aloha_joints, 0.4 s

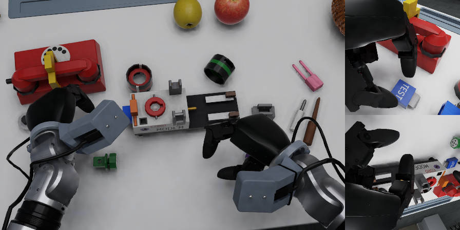R joints -4 -43 35 -14 -16 3 2, 214 -56 78, -17 57 -80, 83 52 19, 27, tips 4 66 127, 3 100 122, -41 42 60. L joints -15 34 -24 4 22 37 3, 323 156 38, 7 -41 -91, -99 -13 -2, 34, tips 4 -62 120, 1 -110 126, -40 -49 61. Camera 54 30 776, 34 -3 -94, -8 -100 0
[-0.258, 0.588, -0.413, 0.070, 0.384, 0.651, 0.045, 0.36, 0.004, -0.062, 0.120, 0.001, -0.110, 0.126, -0.040, -0.049, 0.061, -0.069, -0.751, 0.609, -0.244, -0.287, 0.051, 0.031, 0.28, 0.004, 0.066, 0.127, 0.003, 0.100, 0.122, -0.041, 0.042, 0.060]

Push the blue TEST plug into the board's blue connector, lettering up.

[-0.268, 0.556, -0.424, 0.150, 0.386, 0.610, 0.079, 0.55, 0.003, -0.058, 0.120, 0.000, -0.114, 0.127, -0.040, -0.049, 0.061, -0.069, -0.751, 0.609, -0.244, -0.287, 0.051, 0.031, 0.34, 0.004, 0.067, 0.127, 0.003, 0.100, 0.122, -0.041, 0.042, 0.060]
